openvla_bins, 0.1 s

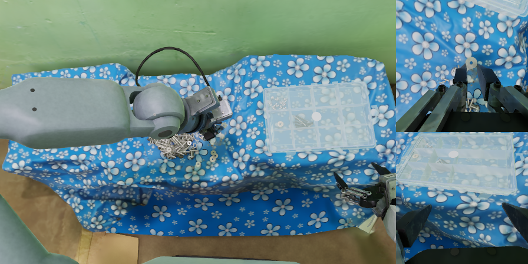R 402 93 742, -15 -55 82, 97 -24 2, 101. L 64 -17 792, 46 7 88, 36 90 -26, 16. Camera 873, -9 -31 -95

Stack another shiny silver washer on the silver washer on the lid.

128 128 128 128 128 128 255 139 128 127 129 127 126 30
